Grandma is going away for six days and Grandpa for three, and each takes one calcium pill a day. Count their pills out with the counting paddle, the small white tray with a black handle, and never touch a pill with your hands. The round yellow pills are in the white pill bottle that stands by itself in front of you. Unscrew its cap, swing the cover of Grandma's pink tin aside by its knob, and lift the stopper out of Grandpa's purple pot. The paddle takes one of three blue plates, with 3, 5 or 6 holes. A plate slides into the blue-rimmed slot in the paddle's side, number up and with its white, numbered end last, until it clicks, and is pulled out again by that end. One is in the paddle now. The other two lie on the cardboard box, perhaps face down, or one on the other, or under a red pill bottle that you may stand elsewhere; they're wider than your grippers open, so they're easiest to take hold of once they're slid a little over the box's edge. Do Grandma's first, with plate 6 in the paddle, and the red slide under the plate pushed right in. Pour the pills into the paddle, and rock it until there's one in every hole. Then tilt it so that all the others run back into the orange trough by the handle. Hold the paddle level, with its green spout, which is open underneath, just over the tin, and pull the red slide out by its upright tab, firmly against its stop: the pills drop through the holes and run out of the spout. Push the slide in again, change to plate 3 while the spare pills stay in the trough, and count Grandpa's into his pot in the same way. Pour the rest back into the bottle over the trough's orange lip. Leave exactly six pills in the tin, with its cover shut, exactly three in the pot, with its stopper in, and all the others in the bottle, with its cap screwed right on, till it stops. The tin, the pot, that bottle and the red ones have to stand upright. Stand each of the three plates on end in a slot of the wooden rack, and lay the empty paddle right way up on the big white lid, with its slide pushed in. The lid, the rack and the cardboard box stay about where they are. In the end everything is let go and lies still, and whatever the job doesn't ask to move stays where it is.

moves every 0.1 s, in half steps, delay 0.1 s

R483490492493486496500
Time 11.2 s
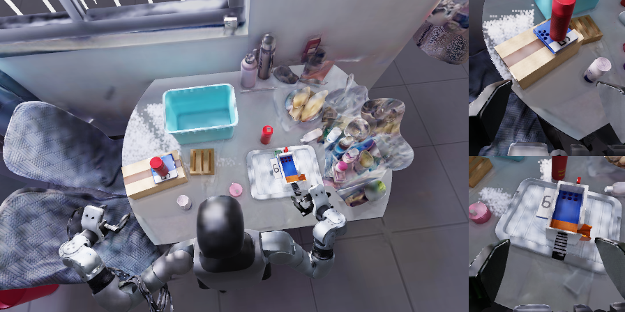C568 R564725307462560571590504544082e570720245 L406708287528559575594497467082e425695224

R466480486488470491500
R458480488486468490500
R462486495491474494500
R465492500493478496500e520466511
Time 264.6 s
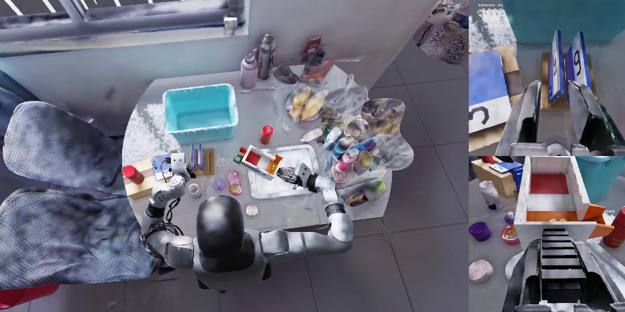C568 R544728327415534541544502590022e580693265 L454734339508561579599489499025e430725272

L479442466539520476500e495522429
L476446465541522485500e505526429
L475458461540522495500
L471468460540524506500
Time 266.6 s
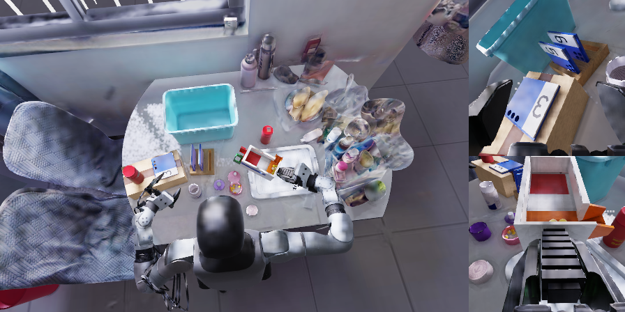C568 R544728327415534541544502590022e580693265 L442731318541532585561560448081e431726234

L483532502493502548500
L483532504493502546500
L482530506489500547500
L480532507487498546500
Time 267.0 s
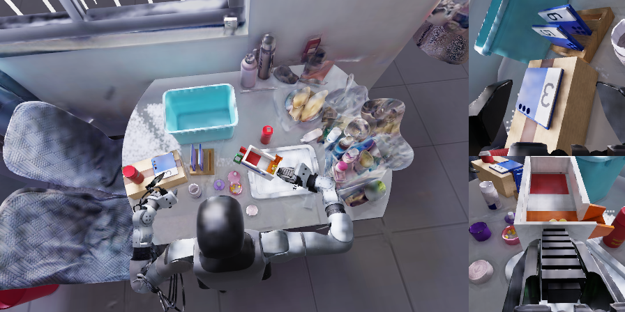C568 R544728327415534541544502590022e580693265 L440735319532544584541573446081e428723235

L477528511485494546500
L474528512483492543500
L474526512482492541500
L475526510481490535500
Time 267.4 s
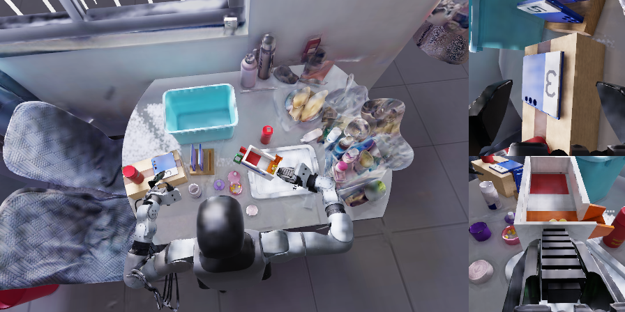C568 R544728327415534541544502590022e580693265 L437739322517557580522577441081e424719239

L478524507483490529500
L484518500487492518500
L486516499490494514500
L487514501491496512500
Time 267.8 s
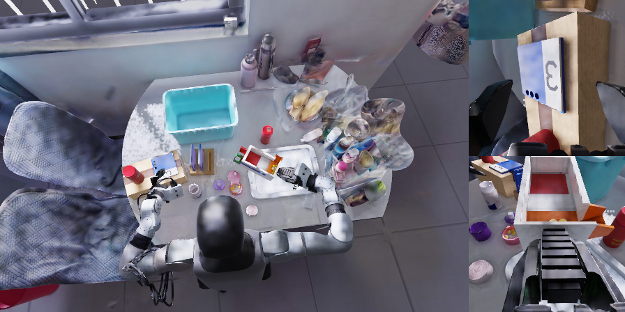C568 R544728327415534541544502590022e580693265 L434741324505564576513575435081e421716245

L486512505490496516500
L485514503490494516500
L481514502490492516500
L484514500490494514500
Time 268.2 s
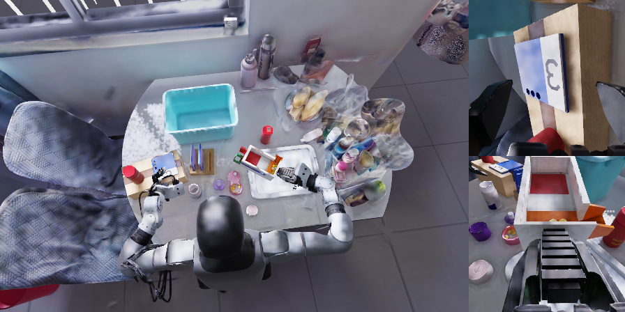C568 R544728327415534541544502590022e580693265 L433742326499568574508574433081e420714248

L488510499493496511500
L489508495495496505500
L491506496e503506497
L490502498e503506497
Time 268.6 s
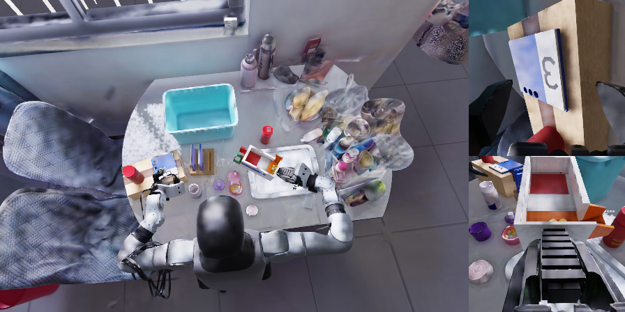C568 R544728327415534541544502590022e580693265 L433744326496570571506571430081e419714250

L490500500
L490498500
L492500498
L492500498
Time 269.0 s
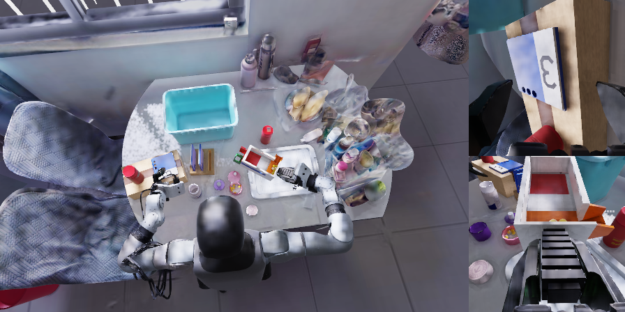C568 R544728327415534541544502590022e580693265 L432744326495570571506571430081e420714250

L492500498
L492500498
L492500498
L494500499
L494502499
L494502499
L494502499
L494500499
L494500499
L494502499
L494502499
L494502499
L494502499
L494500499
L495502497
L494500499
L494500499
L496498499
L496500499
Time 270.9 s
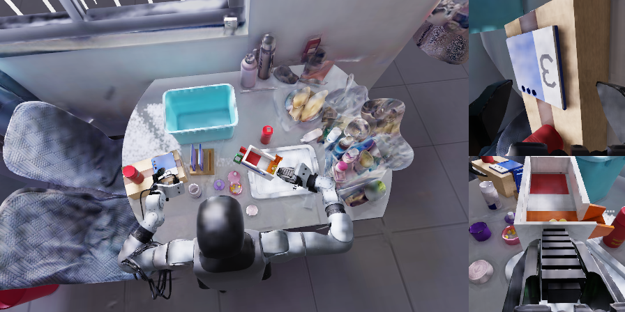C568 R544728327415534541544502590022e580693265 L432744326495570571506571430081e420715250

L494514501
L493528502498500501500
L493540504493500502500
L495544505493500502500
L494540501
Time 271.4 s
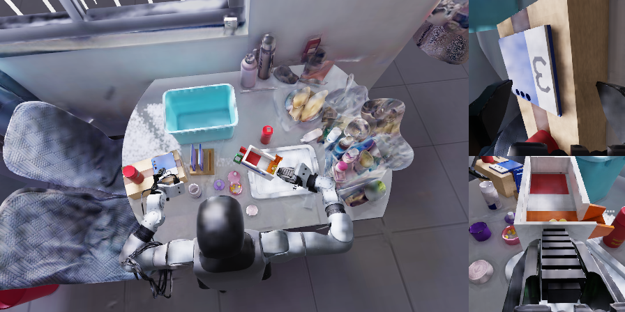C568 R544728327415534541544502590022e580693265 L432748327495571570506570429081e420716251

L495536497
L494526499
L497524497
L500516490503500503500
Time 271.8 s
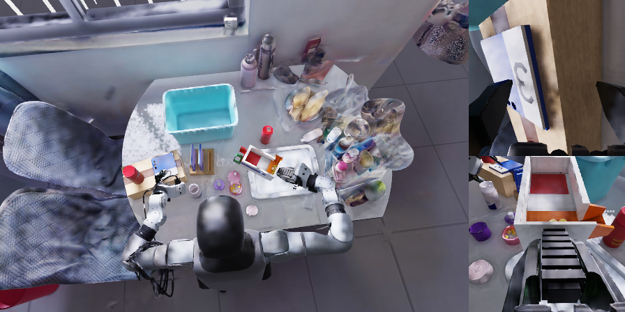C568 R544728327415534541544502590022e580693265 L431753327495571570506570429081e421718251

L503516478506500501500
L508514469508500502500
L510512469510500500500
L510512469510500500500
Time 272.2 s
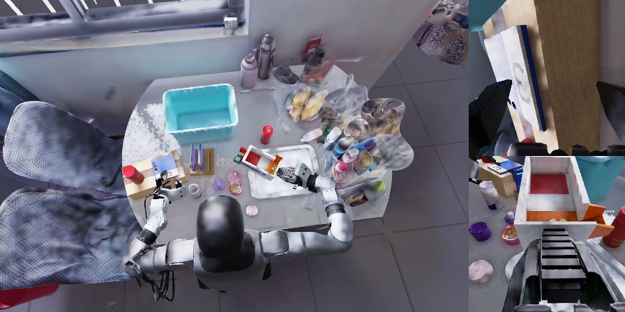C568 R544728327415534541544502590022e580693265 L432753325494566575505575434082e422718247

L510510469510500500500
L510510469508500500500
L511510474506500499500
L508510477506500501500
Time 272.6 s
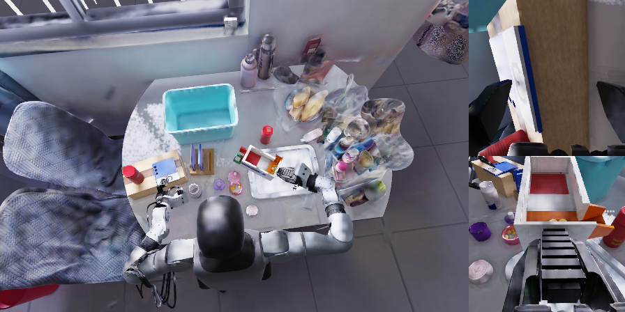C568 R544728327415534541544502590022e580693265 L433754321493559580505580441082e423719241

L506508485
L506510485502502500500
L506510483502502500500
L507510479502500500500
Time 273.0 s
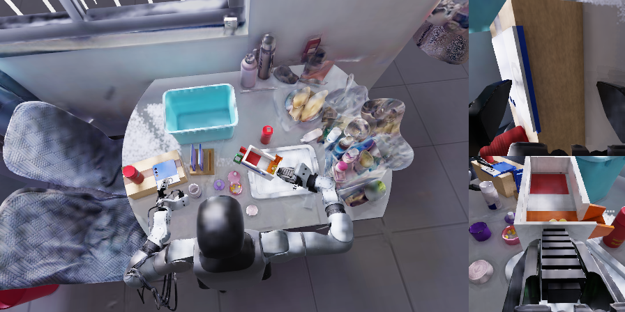C568 R544728327415534541544502590022e580693265 L434754319493556583504583444082e424719239

L507510479502500500500
L506510483
L503510488
L504508491
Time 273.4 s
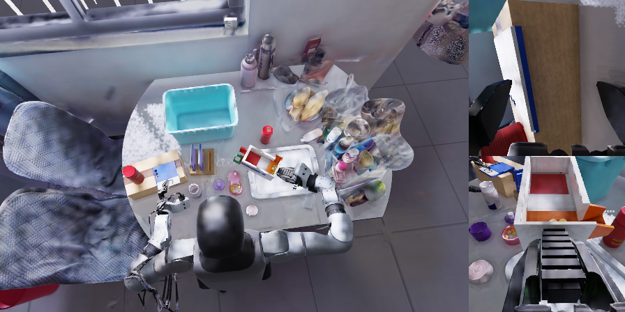C568 R544728327415534541544502590022e580693265 L434754318492553584504585447082e425719236

L504510491
L504510491
L502510492
L502510490
L502510490
L502510490
L502510492
L502510492
L502508492
L502508492
L502508492
L502508492
L502508492
L501508494
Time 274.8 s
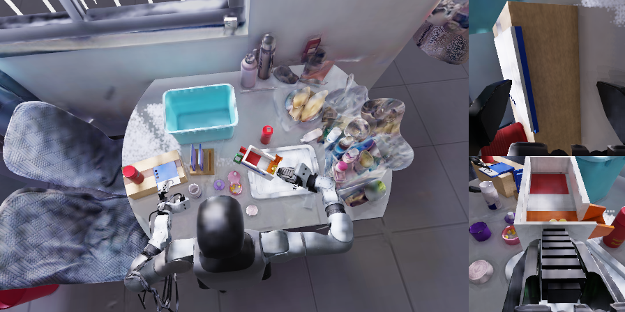C568 R544728327415534541544502590022e580693265 L435755317492553584504585447082e425719236

L501508494
L501506496
L501506496
L501506496
L501506496
L501506496
L501506496
L501506496
L501506496
L498492501494500499500
L496480507492500498500
L490482522484500496500
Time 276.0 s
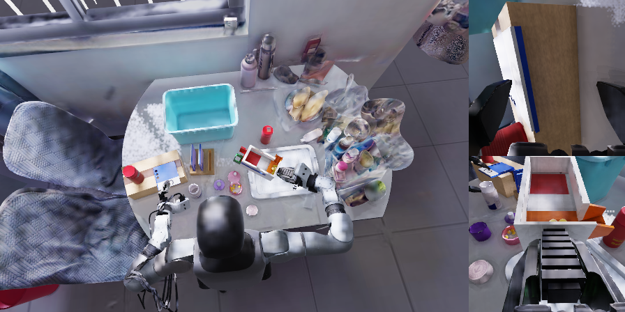C568 R544728327415534541544502590022e580693265 L435754317493555583503583445082e425719237

L485484537482498498500
L479488544480498499500
L475492543480496499500
L479498536484496498500
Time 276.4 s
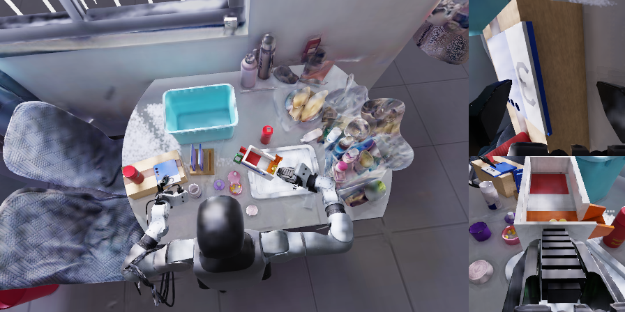C568 R544728327415534541544502590022e580693265 L433753322495567574504574433082e422718244

L482504531488496499500
L489512518492498498500
L492518506
L498518493500498498500
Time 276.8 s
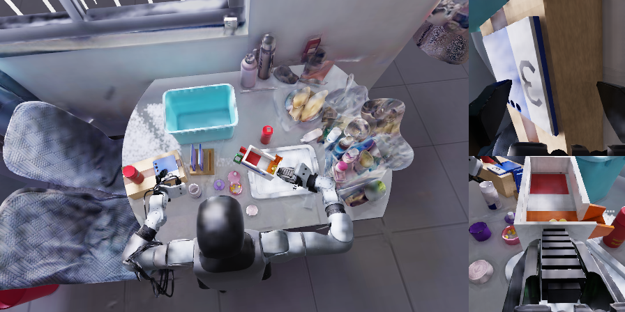C568 R544728327415534541544502590022e580693265 L431753327494571571504571429082e421718251

L499516485504498499500
L502514482
L503514480500498498500
L505514481500498498500
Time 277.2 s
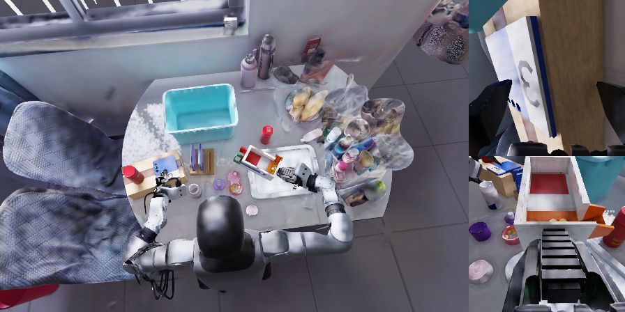C568 R544728327415534541544502590022e580693265 L431753327494567574504574433082e421718249

L505514481502498499500
L502514482
L501512486
L500512490
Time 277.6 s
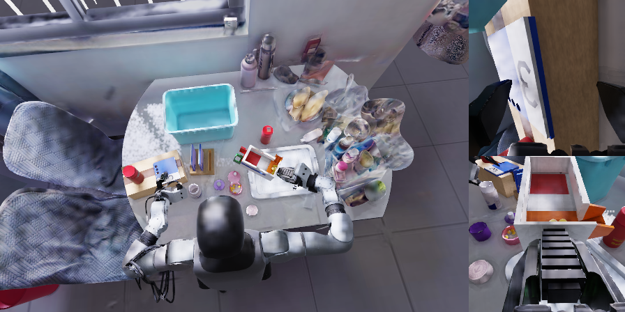C568 R544728327415534541544502590022e580693265 L432754325493564577504577436082e422719246

L500512492
L500512492
L500512492
L500512492
L500512492
L500512492
L499502498492498498500
L495490503488498497500
L493496513484498496500
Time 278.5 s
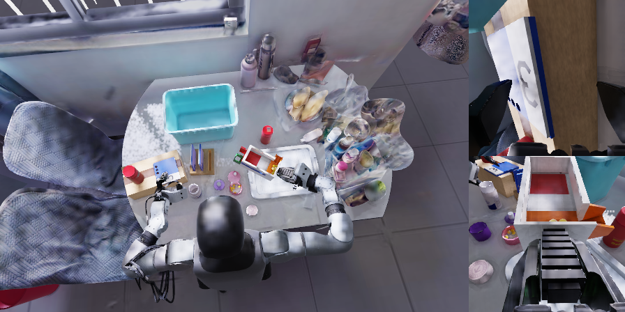C568 R544728327415534541544502590022e580693265 L432753325493566575504575434082e422718247

L491506518484498496500
L492516517490498498500
L493524504494498499500
L499522487500498498500
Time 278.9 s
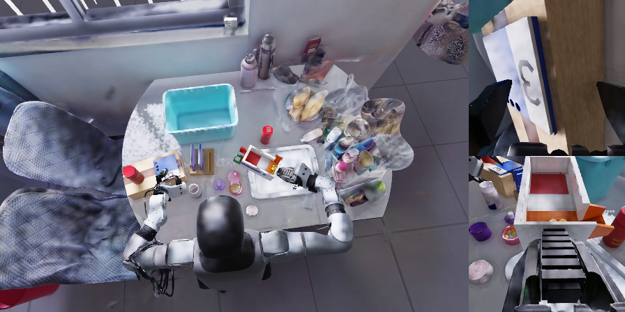C568 R544728327415534541544502590022e580693265 L432753328494570571504572430082e421718251

L504522476504498499500
L508520467506498499500
L509520465506498499500
L507518473
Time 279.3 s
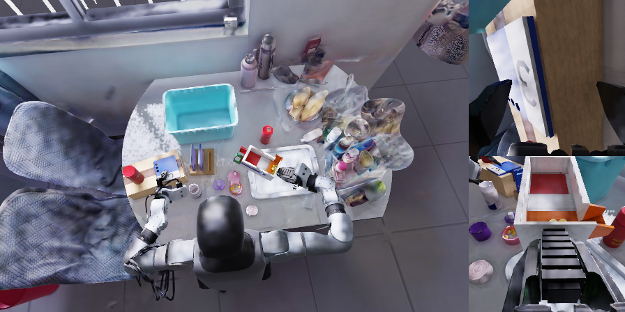C568 R544728327415534541544502590022e580693265 L432754326493564577503577436082e422719248

L506518475500498498500
L506518477500498498500
L506518475502498499500
L505518481
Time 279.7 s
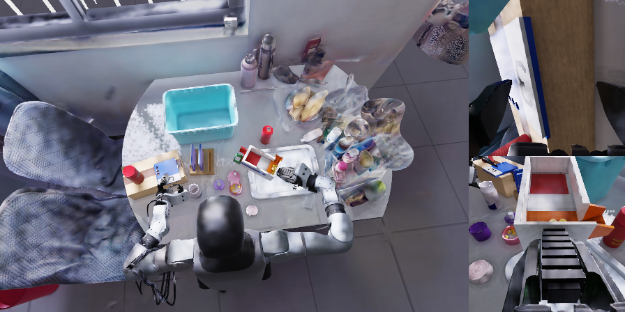C568 R544728327415534541544502590022e580693265 L433754323493559580503580441082e423719244

L503518480497498497500
L505518481499500498500
L505518479
L505518479499500498500
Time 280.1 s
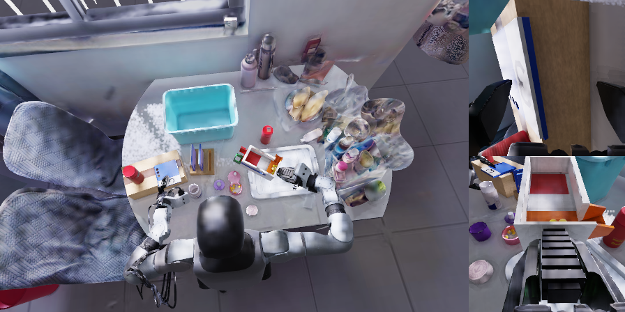C568 R544728327415534541544502590022e580693265 L434754322492556582503583444082e423719241

L505518481
L504518484
L501518486494498499500
L501518488492498498500
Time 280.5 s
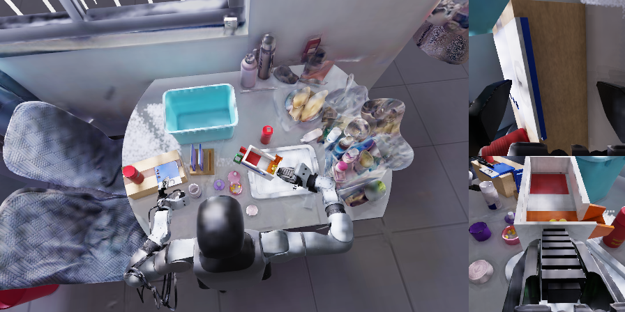C568 R544728327415534541544502590022e580693265 L434754320493554584503584446082e424719240

L501518488492498498500
L501518488492498498500
L501518488492500498500
L501518488493500496500
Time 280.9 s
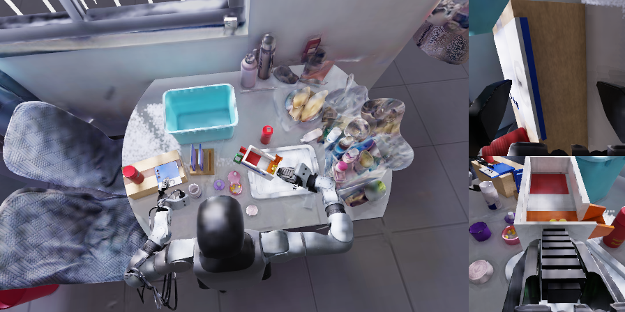C568 R544728327415534541544502590022e580693265 L434754320492554584503584446082e424720239

L501518488493500496500
L500516490493500496500
L500516490491498496500
L500516490490498498500
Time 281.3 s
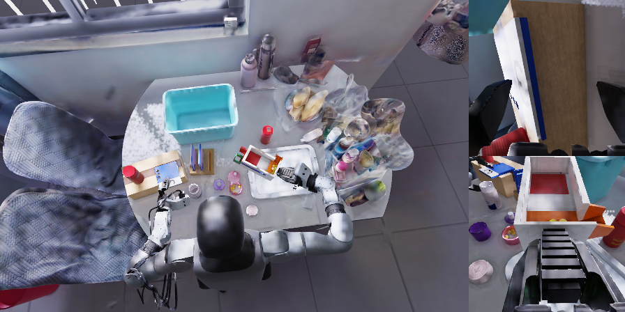C568 R544728327415534541544502590022e580693265 L434754320493554584503584446082e424720239

L499504496486498497500
L497490503484498496500
L491488518476498496500
L488490534474498496500
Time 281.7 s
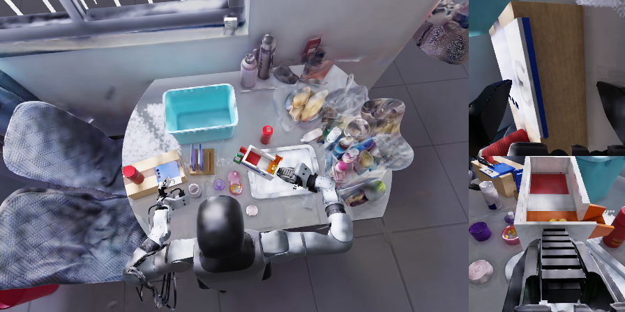C568 R544728327415534541544502590022e580693265 L434754321493560580503580440082e423719242

L482496539476498496500
L481502535480496497500
L487504521488496499500
L492512508492498498500
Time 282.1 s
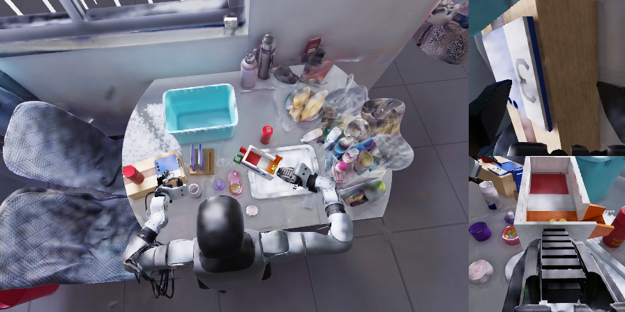C568 R544728327415534541544502590022e580693265 L433753327495570571504571430082e421718250

L494520501
L494518499
L498516491500496498500
L502516484500496498500
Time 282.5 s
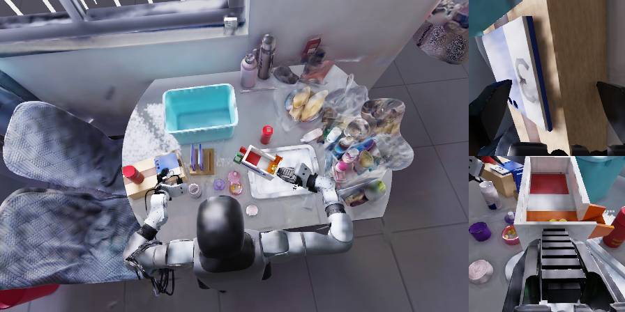C568 R544728327415534541544502590022e580693265 L432753329495569572504572431082e421718252

L503516480500496500500
L503516480500498500500
L503516480500498498500
L503516478500498498500
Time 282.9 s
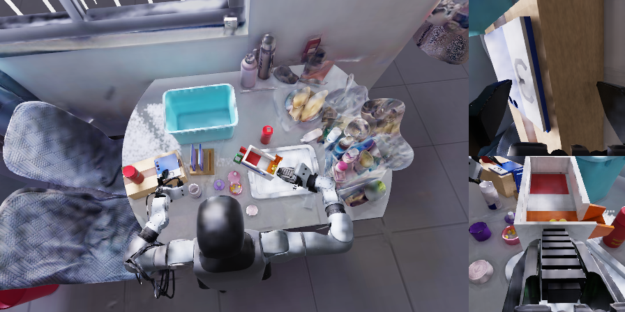C568 R544728327415534541544502590022e580693265 L433753327493566575504575434082e422719250

L502514482
L501514486
L500514490495498497500
L500514490495500497500
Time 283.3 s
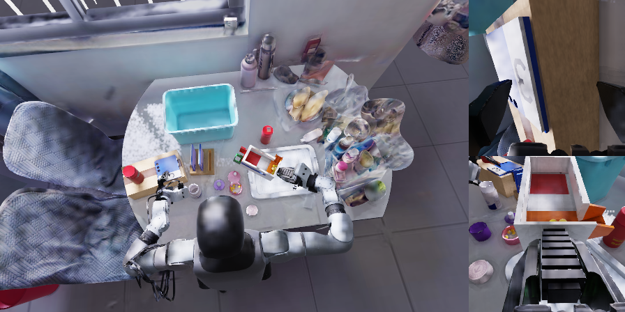C568 R544728327415534541544502590022e580693265 L433754326493564576504577436082e422719248

L500514490495500497500
L500514490494498499500
L500514492492498498500
L500514492492498498500
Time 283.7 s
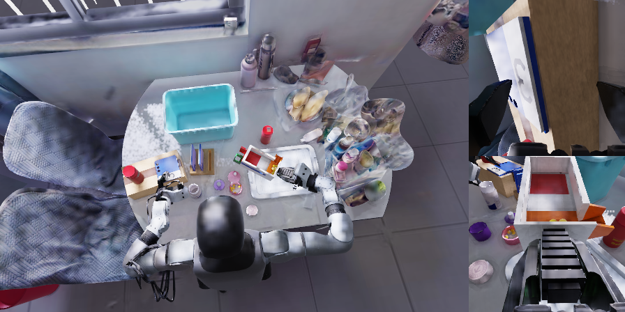C568 R544728327415534541544502590022e580693265 L433754326493564577504577436082e422719247

L500514492492500498500
L500514492494500499500
L500514492495500497500
L504514483499500498500
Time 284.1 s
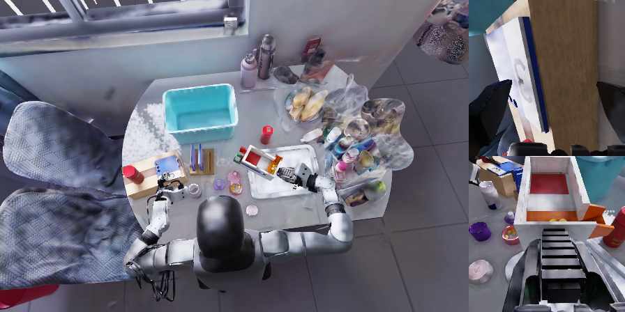C568 R544728327415534541544502590022e580693265 L433754326493564577504577436082e422719247

L507514473502498499500
L510512467504498499500
L509512471504498499500
L508510477502500499500
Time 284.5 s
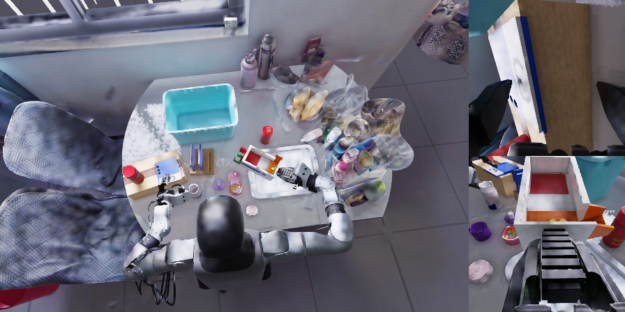C568 R544728327415534541544502590022e580693265 L434754322493560580503580440082e423719244

L504510484
L504510484500500498500
L504510484
L504510483502498499500
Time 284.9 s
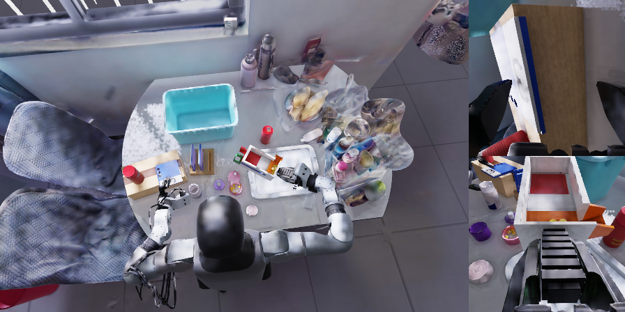C568 R544728327415534541544502590022e580693265 L435754320493558581503582442082e423719241

L504510483
L504510484502498499500
L503508488
L502508492
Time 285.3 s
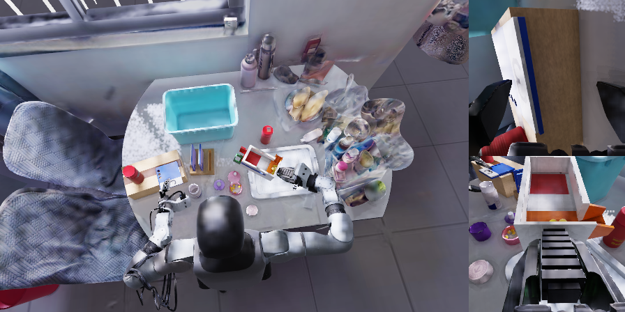C568 R544728327415534541544502590022e580693265 L436754318492555583504583445082e424719239

L501508494
L501508494
L499508494
L501508494
L499508494
L499508494
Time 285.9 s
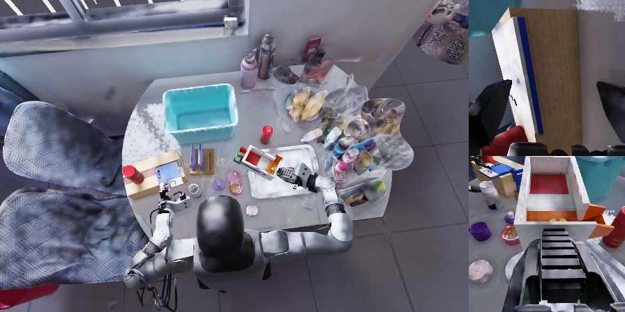C568 R544728327415534541544502590022e580693265 L436754318492555583504584445082e424719238

L499496496502506499500
L497484495509512496500
L495480497520520495500
L491476504531524493500
L489472510539528493500
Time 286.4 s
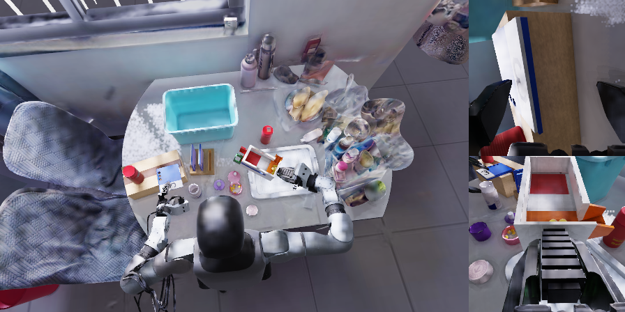C568 R544728327415534541544502590022e580693265 L436755316501552585501585448082e424715235

L489468512543528492500
L491466510546528491500
L490468508544528490500
L488470505543530492500
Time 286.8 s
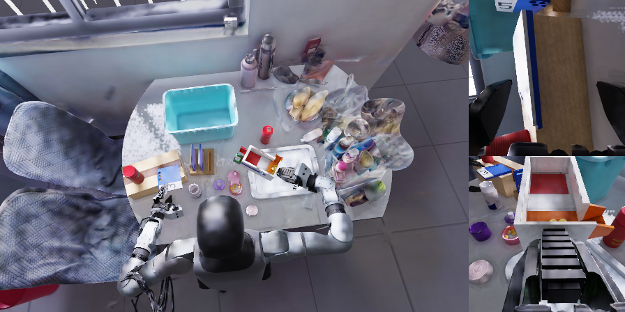C568 R544728327415534541544502590022e580693265 L434753316517533593498594466082e423713234

L491474502541530493500
L490478500539530493500
L490480500537528492500
L493486502526520494460
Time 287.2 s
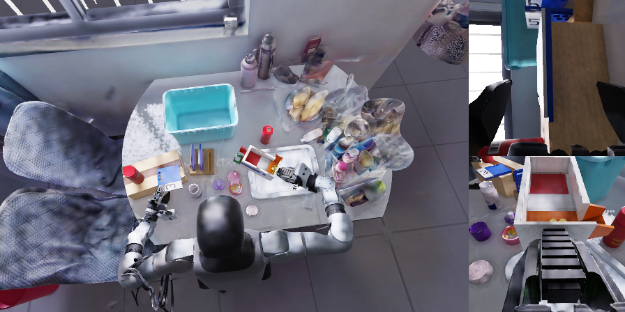C568 R544728327415534541544502590022e580693265 L433749317535511593498599489082e422715239

L499492504513510497460
L502490509509504498468
L501484515509500498487
L500484518509500496500
